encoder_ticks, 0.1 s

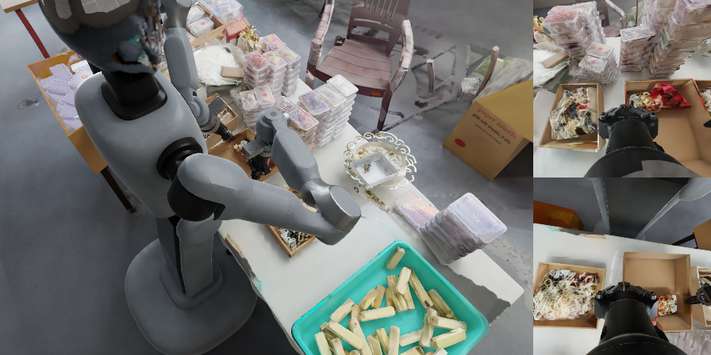R joints -12 64 -58 106 -25 17 -82, 264 -6 108, -19 9 -98, -6 99 10, 5. L joints 160 47 -61 -132 -118 -33 -64, 309 203 108, 49 8 -87, 4 -100 -7, 5. Camera -106 -595 1220, 31 43 -84, 82 -58 1
1913,2772,1382,3252,1761,2236,1112,5,3869,2582,1351,550,703,1672,1317,5

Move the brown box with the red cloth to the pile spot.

1954,2796,1327,3227,1776,2222,1155,0,3872,2569,1366,562,711,1673,1335,0
